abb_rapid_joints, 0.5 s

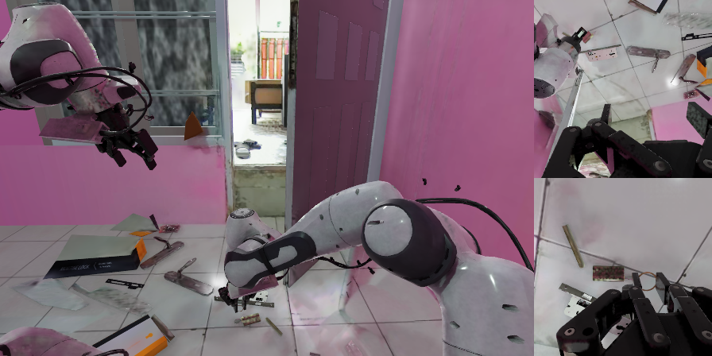R joints 3 38 50 -106 -38 132 26, 441 184 133, 5 8 -100, -68 73 3, 24. L joints -2 -54 9 -123 5 96 4, 321 384 610, 44 0 -90, -1 100 0, 88. Camera -187 -122 798, 90 31 -32, 32 -95 0
T_ROB_R: MoveAbsJ [2.5,37.9,50.2,-106.3,-38.5,132.5,26.0], vmax, fine, tool0;
T_ROB_R: g_MoveTo 24.2;
T_ROB_L: MoveAbsJ [-1.7,-53.8,9.5,-123.3,4.6,96.2,3.7], vmax, fine, tool0;
T_ROB_L: g_MoveTo 87.7;

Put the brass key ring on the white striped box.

T_ROB_R: MoveAbsJ [21.4,45.1,46.9,-93.1,-41.7,128.7,26.8], vmax, fine, tool0;
T_ROB_R: g_MoveTo 0.0;
